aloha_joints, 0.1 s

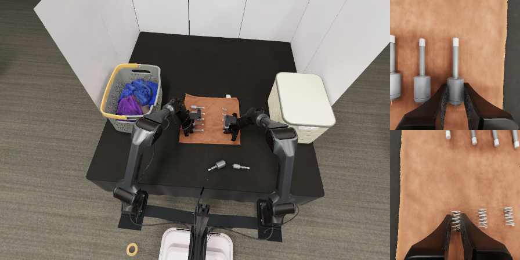R joints 14 130 -83 41 43 -106, 428 -111 20, 10 50 -86, 99 -6 9, 11. L joints -18 134 -97 -21 55 79, 419 84 22, -2 -30 -95, -100 -6 4, 21. Camera -198 22 1031, 52 3 -85, 7 -100 0
[-0.313, 2.337, -1.698, -0.374, 0.955, 1.372, 0.21, 0.237, 2.270, -1.452, 0.711, 0.751, -1.847, 0.11]

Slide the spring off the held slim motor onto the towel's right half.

[-0.310, 2.336, -1.681, -0.368, 0.924, 1.373, 0.10, 0.233, 2.271, -1.453, 0.712, 0.773, -1.847, 0.06]
